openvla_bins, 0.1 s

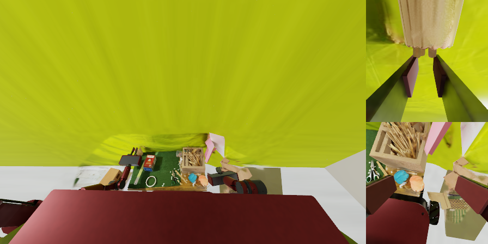R 225 362 715, -9 27 96, 99 -10 12, 92. L -439 249 942, 2 -71 70, -100 -2 1, 21. Base. Camera 965, 1 -73 -68

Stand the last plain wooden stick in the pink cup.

128 128 128 128 128 128 254 132 129 120 126 129 127 61 128 128 128
